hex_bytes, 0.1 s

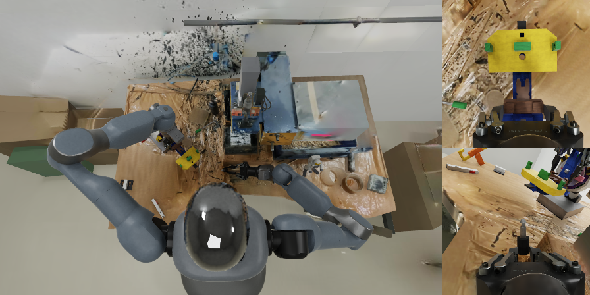R 13 1247 357, -87 45 21, 2 -39 92, 19. L -239 1157 457, -1 100 1, -72 0 -69, 63. Camera 1283, -1 93 36, 100 1 0

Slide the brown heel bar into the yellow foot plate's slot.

81680A82D7E681F836F7E8008008008008008008C5
